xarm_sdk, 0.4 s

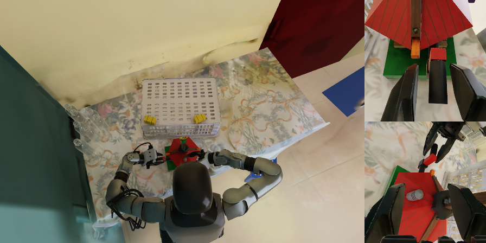R 216 -8 195, 12 82 -55, 77 28 58, 43. L 255 131 109, 11 -83 -55, -99 -12 -2, 32. Camera -43 47 1163, 43 -3 -90, -6 -100 0
right.set_servo_cartesian([216.2, -8.2, 194.5, 133.7, -36.7, 142.0])
right.set_gripper_position(449)
left.set_servo_cartesian([254.5, 130.7, 109.1, -177.5, -56.5, -85.5])
left.set_gripper_position(335)

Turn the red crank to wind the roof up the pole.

right.set_servo_cartesian([216.2, -8.0, 194.7, 133.6, -36.7, 142.1])
right.set_gripper_position(452)
left.set_servo_cartesian([254.3, 126.4, 110.9, -176.9, -57.3, -86.5])
left.set_gripper_position(336)
